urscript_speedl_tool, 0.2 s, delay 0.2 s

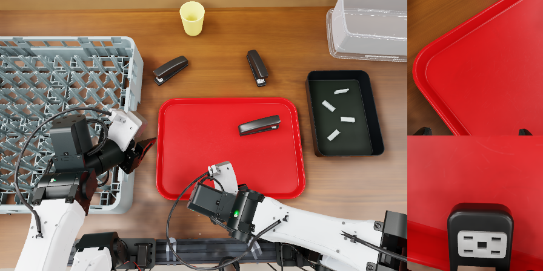R 56 745 66, -6 97 25, 96 -1 28, 58. L -141 628 202, 55 60 58, 75 -5 -66, 46. Camera 785, 0 95 31, 100 0 0

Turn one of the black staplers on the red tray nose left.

speedl(in_tool([0.000, 0.003, 0.010, -0.03, 0.00, -0.01]), a=5) # right
rq_move(207) # right
speedl(in_tool([0.000, 0.000, 0.000, 0.00, 0.00, 0.00]), a=5) # left
rq_move(131) # left
